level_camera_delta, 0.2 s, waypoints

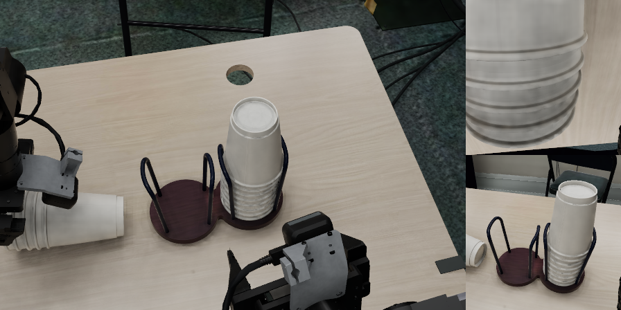R 45 564 263, -34 28 90, 93 -1 35, 94. L -311 718 391, -18 98 -7, 10 -5 -99, 94. Camera 819, 0 83 56, 100 0 0

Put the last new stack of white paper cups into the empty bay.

R500500500500500500501 L498527505507498498501
